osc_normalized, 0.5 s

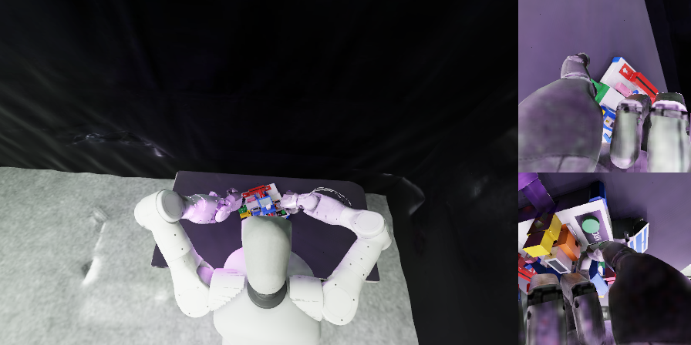R 458 -84 101, 6 13 -99, -58 -80 -14, 0, tips -33 -91 190, -30 -95 189, -18 -75 99, 1 -78 91, 19 -87 80. L 463 192 175, 66 31 -69, 42 -91 0, 81, tips -55 52 200, -56 146 200, -17 75 101, 3 76 93, 21 82 84. Camera -86 36 1324, 53 2 -85, 8 -100 2

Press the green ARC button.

[0.000, 0.000, -0.047, 0.000, 0.000, 0.000, 1.00, 0.000, 0.000, 0.000, 0.000, 0.000, 0.000, 0.000, 0.000, 0.000, 0.000, 0.000, 0.000, 0.000, 0.000, 0.000, 0.000, 0.000, 0.000, 0.000, 0.000, 0.000, -0.75, 0.000, 0.000, 0.000, 0.000, 0.000, 0.000, 0.000, 0.000, 0.000, 0.000, 0.000, 0.000, 0.000, 0.000, 0.000]
